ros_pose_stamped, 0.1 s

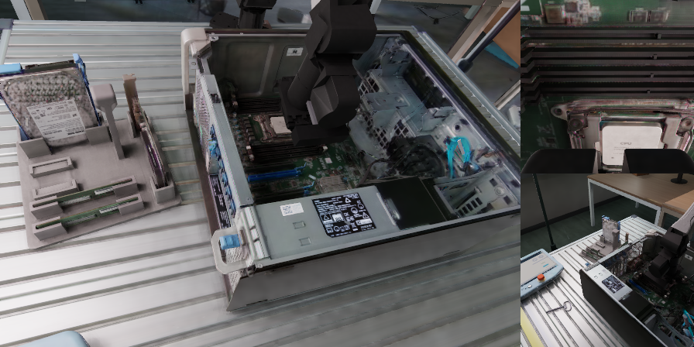R 237 157 37, -20 -12 -97, 56 -83 -1, 0. Camera 751 198 476, -60 -5 -80, -32 93 18
pose: {position: {x: 0.2374, y: 0.1574, z: 0.0375}, orientation: {x: 0.949, y: 0.292, z: -0.113, w: 0.030}}
gripper: {position: 0.0000}

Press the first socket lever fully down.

pose: {position: {x: 0.2513, y: 0.1707, z: 0.0659}, orientation: {x: 0.955, y: 0.292, z: -0.051, w: 0.016}}
